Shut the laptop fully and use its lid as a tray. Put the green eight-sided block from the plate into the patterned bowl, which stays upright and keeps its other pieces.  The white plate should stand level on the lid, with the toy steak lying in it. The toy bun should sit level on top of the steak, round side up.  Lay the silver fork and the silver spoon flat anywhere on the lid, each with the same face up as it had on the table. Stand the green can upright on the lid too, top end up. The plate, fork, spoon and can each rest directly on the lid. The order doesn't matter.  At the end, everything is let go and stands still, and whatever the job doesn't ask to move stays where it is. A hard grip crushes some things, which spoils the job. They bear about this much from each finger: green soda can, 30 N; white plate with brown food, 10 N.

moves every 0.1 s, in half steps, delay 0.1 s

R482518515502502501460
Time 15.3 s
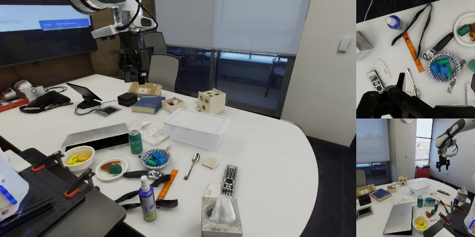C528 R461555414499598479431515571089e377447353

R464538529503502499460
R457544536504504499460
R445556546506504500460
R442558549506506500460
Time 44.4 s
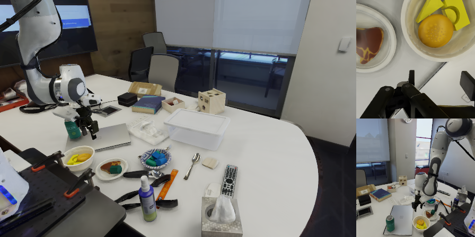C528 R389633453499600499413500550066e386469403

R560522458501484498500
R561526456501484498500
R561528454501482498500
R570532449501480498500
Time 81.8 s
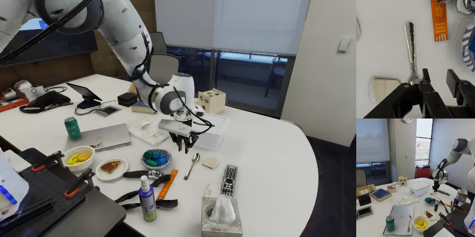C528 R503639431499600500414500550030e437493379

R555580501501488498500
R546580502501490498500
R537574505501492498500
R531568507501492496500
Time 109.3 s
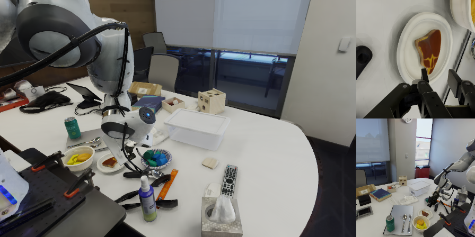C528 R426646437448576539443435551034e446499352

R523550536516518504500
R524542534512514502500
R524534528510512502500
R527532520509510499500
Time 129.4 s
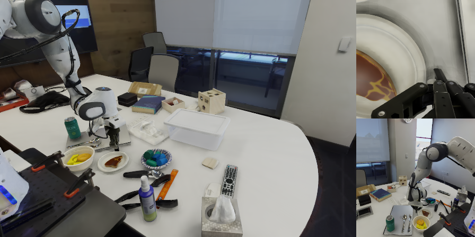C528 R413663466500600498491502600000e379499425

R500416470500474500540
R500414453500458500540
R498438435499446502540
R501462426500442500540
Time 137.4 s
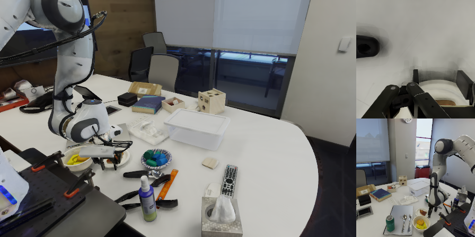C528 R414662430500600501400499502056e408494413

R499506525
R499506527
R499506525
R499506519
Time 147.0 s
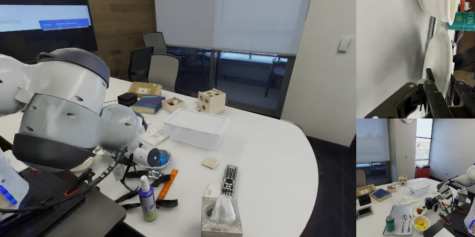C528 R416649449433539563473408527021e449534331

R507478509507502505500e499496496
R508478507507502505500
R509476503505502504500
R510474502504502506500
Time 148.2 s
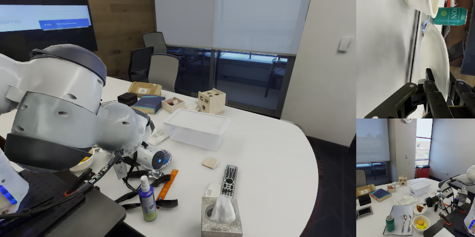C528 R420642450432531567478405522021e449532329

R496492501
R496494501
R496496499
R496498499
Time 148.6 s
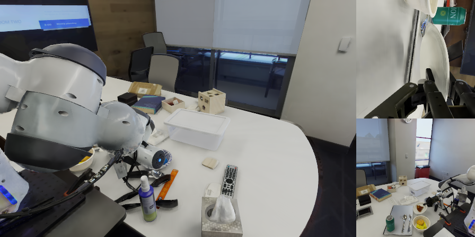C528 R420641450432531567478405521021e449532329

R496498499
hold
hold
hold
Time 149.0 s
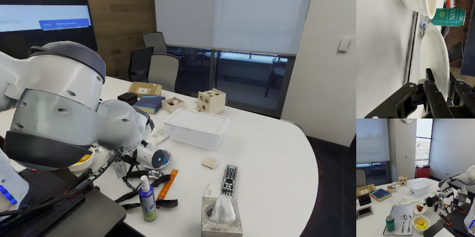C528 R419641449432531566478405521021e449531329

hold
R502504501
R502504501
R502504501
R502504501
R502504501
R502504501
R502504501
R502504501
R502504501
R502504501
R502504501
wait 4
R492492523
R486484544
R478478571
R474472588
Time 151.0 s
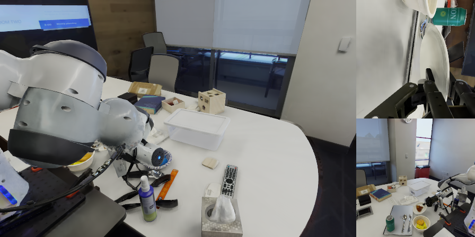C528 R418641452432532566477405523021e449531332

R470478600
R471484604503500503500
R481492582e505520562
R484498584e504524565
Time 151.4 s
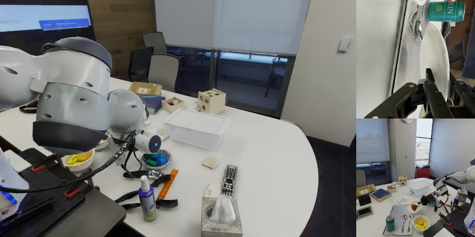C528 R413637464431533564477406523021e451531340

R485500588
R490500575
R484498584506502500500
R483500587506502502500
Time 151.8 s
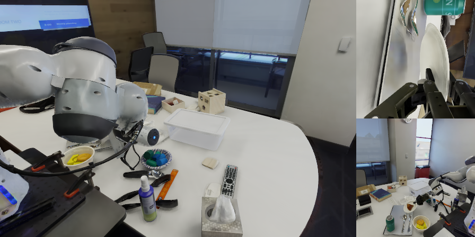C528 R410637475430533564477406523021e451533351

R489500577506502502500e494524557
R486504584e490522569
R486506591502502501500
R490506575
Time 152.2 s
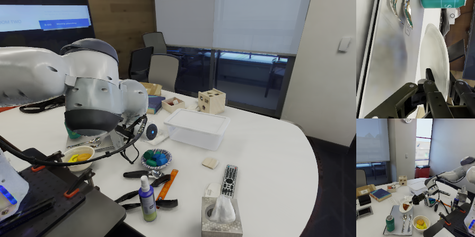C528 R407637486430532563477405523021e450535360

R492518567500502494500
R496532558496502492500
R501546545491504490500e481508563
R502554535488504487500e479502563
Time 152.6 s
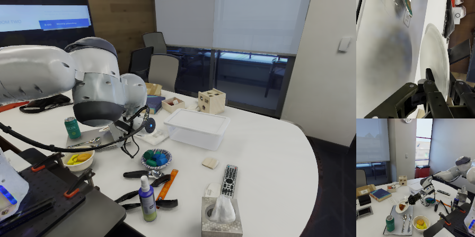C528 R404640495430536562473407524021e448535370

R503548520489504490500
R505544508490502488500
R508538501491500490500
R513536494491500490500
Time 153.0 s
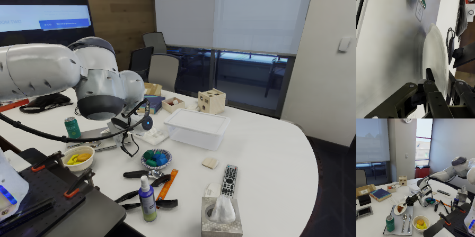C528 R403646499433544560468410529021e446535378

R511532493490500492500
R511526493492502493500e491484524
R508524495492500493500e490482526
R507524492492500493500
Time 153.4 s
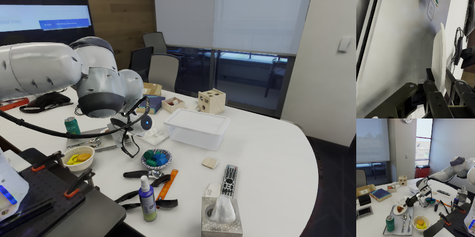C528 R404650499435548559465412532021e445535381

R507524492493498491500
R507522492495500492500
R507518492496500494500
R507514492e496492511
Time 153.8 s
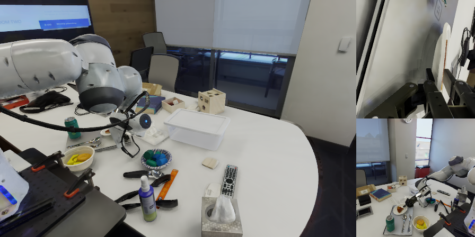C528 R404652499437551558462414535021e443534384

R507510492
R507508492
R505506491
R505506491
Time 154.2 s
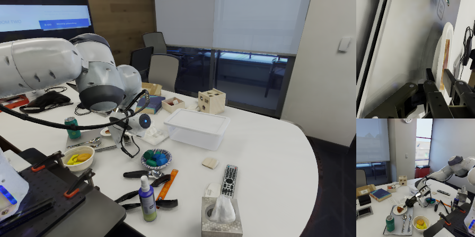C528 R404653499437552558462415536021e443533385

R505504493
R502502494
hold
hold
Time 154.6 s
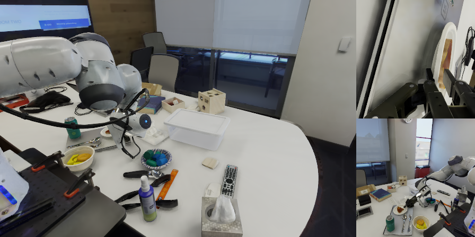C528 R405654499438553557461415536021e443533385

R496498499
R496498499
hold
hold
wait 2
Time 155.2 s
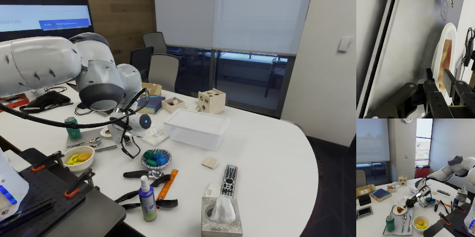C528 R405654498437553557461415536021e443533385

hold
R510496491
R521496482
R531492473
R536490466
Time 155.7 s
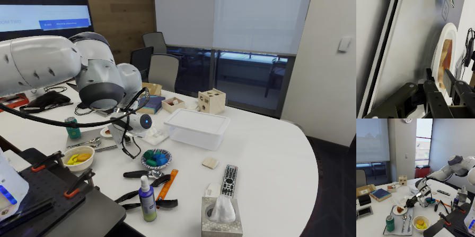C528 R406654497437553557460416536021e443532385

R537486462
R535486462
R527484461496502499500
R521484461491502495500
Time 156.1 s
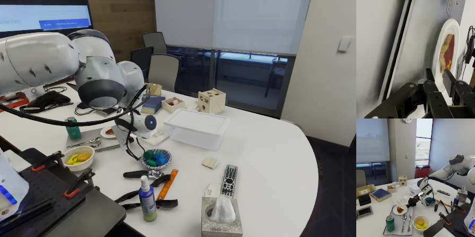C528 R412653494438554557461416536021e444530382

R507482469481506487500
R497480473471512481500
R491480478461516473500
R486482480456518469500
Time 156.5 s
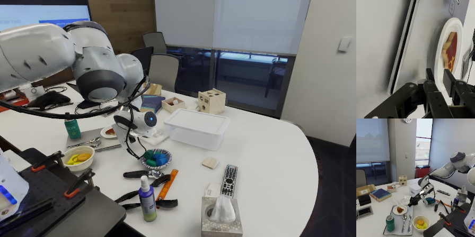C528 R415652490443560556458420543021e444523383

R485482477453518466500
R489480477452518463500
R493480474452518463500
R497478473454518464500
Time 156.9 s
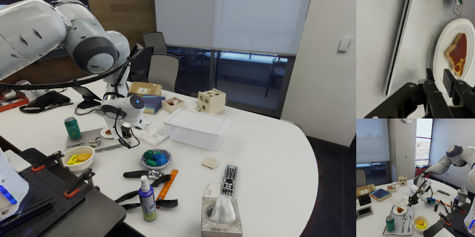C528 R413650489456578545452438562021e434509394

R499476474454520464500
R499478474456520463500
R496480471456522463500
R489482466457522465500
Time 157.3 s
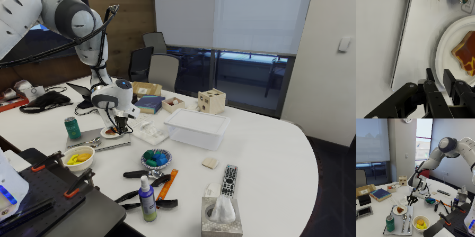C528 R413647488474592529449462577021e413495409

R470490442460518470540
R455496420463516474540
R458508417471510481540
R457516403477506487540
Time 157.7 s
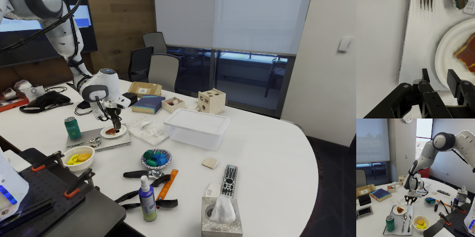C528 R409642486491599514453483586036e388487417

R454518398484504492539
R451518390487502495531
R463516410491502495522
R455512413493500495514
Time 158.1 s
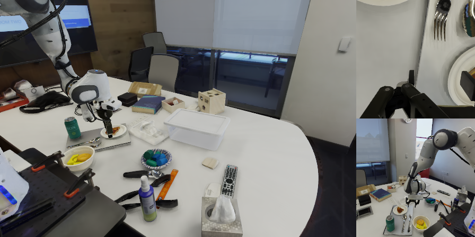C528 R402643475494600507454491589070e379484417

R446512414494502494505
R435512408494502494500
R445512423496502494500
R442510419496500494500
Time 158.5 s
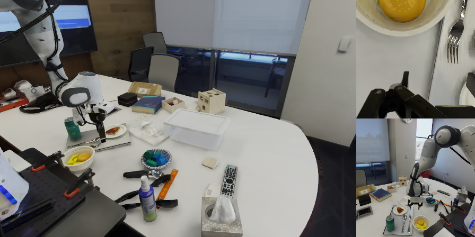C528 R396644465496600504455495589080e376481415

R443508417496500494500
R444508414496502494500
R454508428
R458508434
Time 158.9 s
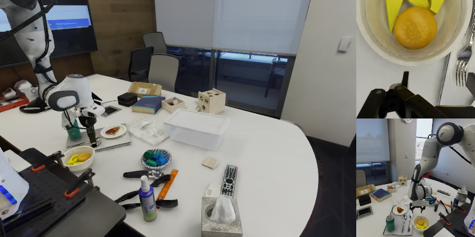C528 R388644456497600502456497590080e373479414

R464508442
R466508447497500497500
R471508451
R475506459
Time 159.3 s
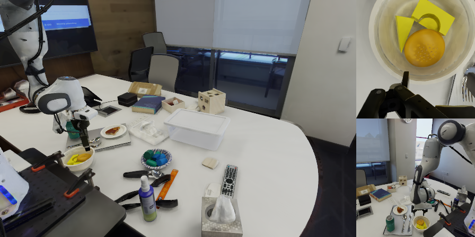C528 R383644450498600501456499590080e371478414

R481506465
R483512470
R486516474
R487522476
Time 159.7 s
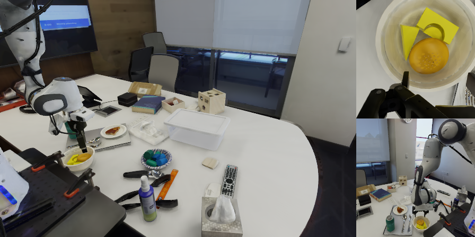C528 R381644447499600500456499590080e371478413

R487526476
R489530477
R493528478
R494526481
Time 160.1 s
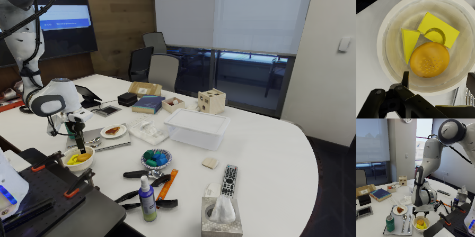C528 R380645446499600500456499590080e371478414

R495524483
R495522485
R495520485
R497520486
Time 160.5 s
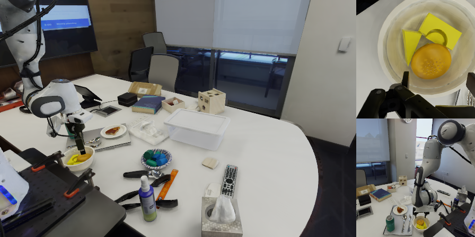C528 R380646445499600500456499590080e372479414

R497514490
R499508496
hold
R498498506
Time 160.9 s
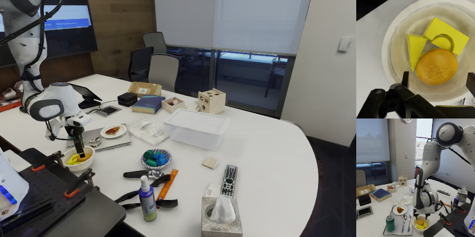C528 R379648443499600500457500590080e373481416

R500496506
R501496504
R501496504
R501496504
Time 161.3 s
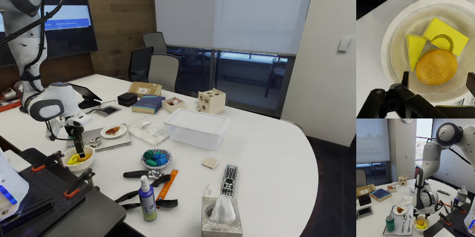C528 R379648443499600500456500590080e373481416

R501496503
R501496503
hold
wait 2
R501516498498496499500
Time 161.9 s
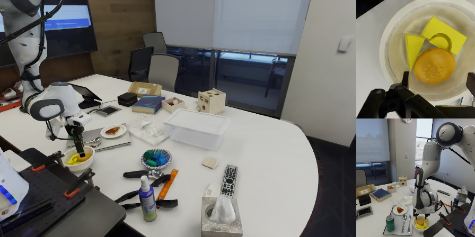C528 R379648444499600501456499590080e373481416

R499532497498492499500
R496542499498490499500
R498550499498488499500
R500548500499490497500
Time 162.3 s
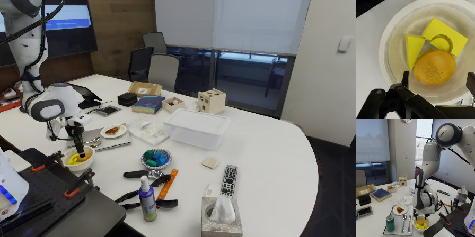C528 R379650444499600500454500589080e374482416

R499544502501490498500
R499540502501490498500
R499538504500490500500
R499538504500490500500
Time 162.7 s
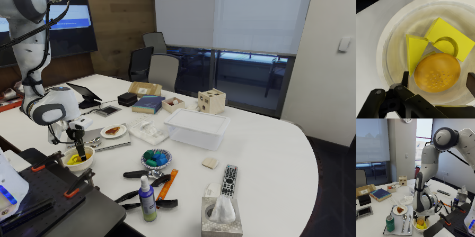C528 R379654444500600499451501587080e374486419

R499536504502490501500
R499532502502492501500
R497526501
R498522499
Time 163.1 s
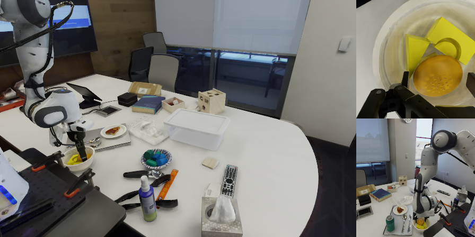C528 R379656444500600499449500586080e376489420

R497516501
R496514501
R496514501
R498514499
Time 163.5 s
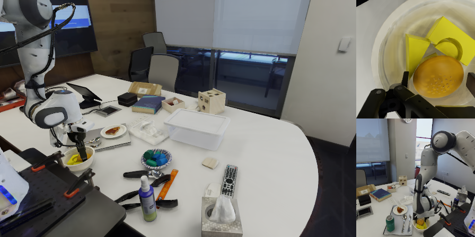C528 R379657444499600500448500585080e377490421

R500512500
R502508501
hold
hold
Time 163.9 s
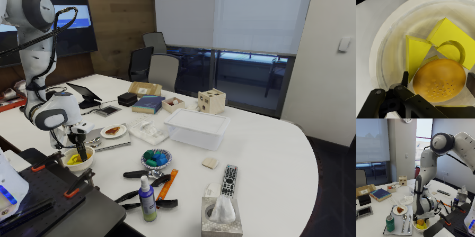C528 R379659444499600500447500585080e377492422

R500496500
R498496499
R498496499
R498496499
R499496497
R501496498
R501496498
R501496498
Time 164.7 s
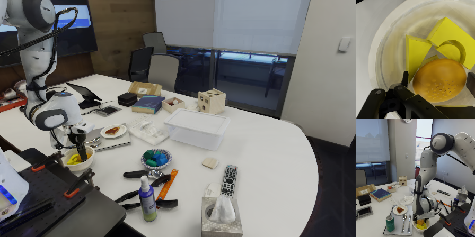C528 R379659444499600500447500585080e377492422

R501496498
R500496500
R500496500
R500496500
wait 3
R499498496
R499498496
R499500496498500499470
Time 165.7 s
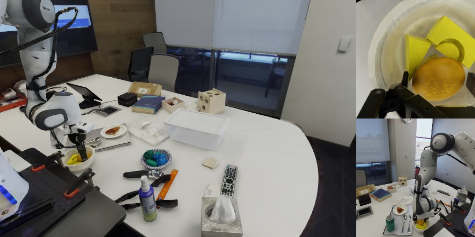C528 R379659445499600500447499585080e377492422

R499500496498500499470
R499500497498500499472
R499500497498500499481
R498500499498500499481
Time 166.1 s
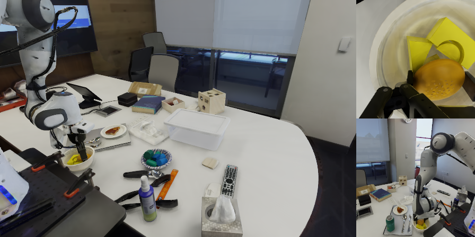C528 R379659444500600500447500585069e377491422

R498500499500500500481
R500500500
hold
hold
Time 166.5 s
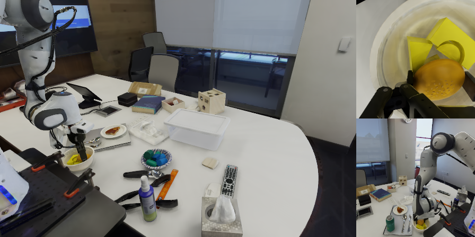C528 R379659444500600500447500585069e376491421

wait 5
R500466500
R500430500
R501386509
R502352518
R503372544
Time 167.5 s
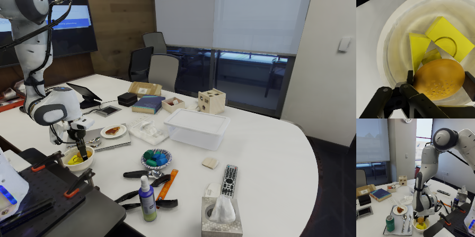C528 R380652445499600500448500585069e374485418

R501404566
R505442580
R508476560
R517504570
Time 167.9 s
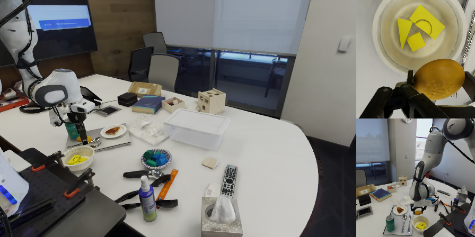C528 R381636453498600501448499585069e365472408

R522520580
R526530597
R523534587
R524540592498498495490
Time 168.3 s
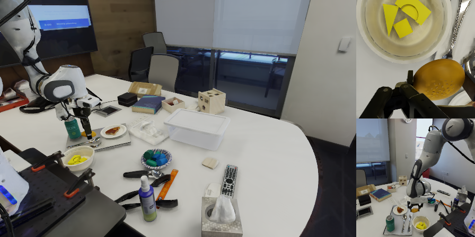C528 R384635462497600501448498586069e364473409

R525542596498498495490
R525542607498496493490
R522538591500496494490
R523540594500496494490
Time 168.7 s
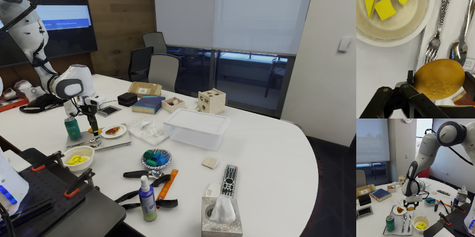C528 R387637474497600500449498586069e364479414

R523540596498496493490
R526542605498498495490
R522538591499498496490e502568541
R523540596500496494490
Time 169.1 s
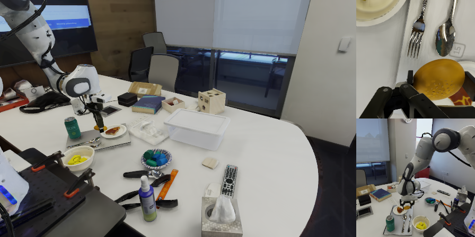C528 R390640485497600500448499586069e363485418

R525542596499496496490
R527542601
R525540588
R523548577
